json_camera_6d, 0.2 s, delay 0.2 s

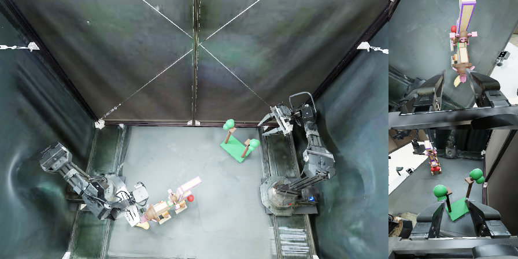R 338 -1 1097, -88 41 24, -27 -85 45, 46. L -220 315 947, 41 17 90, 52 77 -38, 46. Camera 1241, 2 -45 -89
{"right": {"position": [0.338, -0.001, 1.097], "rotation": [-0.390, -0.329, -0.860, -0.274, -0.850, 0.449], "gripper": 0.046}, "left": {"position": [-0.220, 0.315, 0.947], "rotation": [0.751, -0.618, -0.232, 0.516, 0.768, -0.380], "gripper": 0.046}}

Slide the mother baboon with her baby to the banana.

{"right": {"position": [0.338, -0.004, 1.092], "rotation": [-0.392, -0.318, -0.863, -0.271, -0.857, 0.439], "gripper": 0.047}, "left": {"position": [-0.220, 0.315, 0.947], "rotation": [0.750, -0.620, -0.232, 0.516, 0.767, -0.381], "gripper": 0.047}}
